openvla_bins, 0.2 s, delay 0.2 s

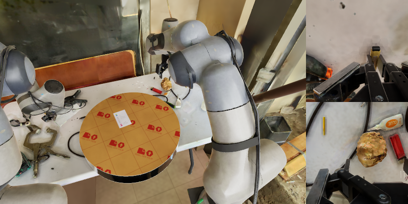R 84 -162 1193, 0 68 73, -83 41 -38, 88. L -542 84 1074, -40 43 81, -51 62 -59, 14. Camera 865, 0 -68 -73

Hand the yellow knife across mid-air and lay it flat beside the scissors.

128 136 137 128 128 128 255 128 126 125 128 128 128 122
